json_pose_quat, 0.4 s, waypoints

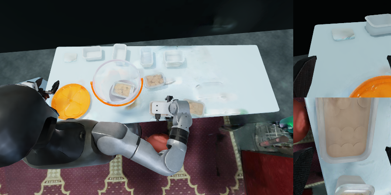R 106 -347 80, 21 15 -97, 97 -12 19, 81. L 295 211 111, 93 -25 -29, -25 -97 3, 82. Camera -17 -239 764, 27 -2 -96, -9 -100 0
{"right": {"position": [0.106, -0.347, 0.080], "rotation": [0.016, 0.738, 0.662, 0.127], "gripper": 0.081}, "left": {"position": [0.295, 0.211, 0.111], "rotation": [0.085, 0.797, -0.094, 0.590], "gripper": 0.082}}

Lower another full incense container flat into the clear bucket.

{"right": {"position": [0.104, -0.344, 0.059], "rotation": [0.012, 0.742, 0.658, 0.123], "gripper": 0.082}}
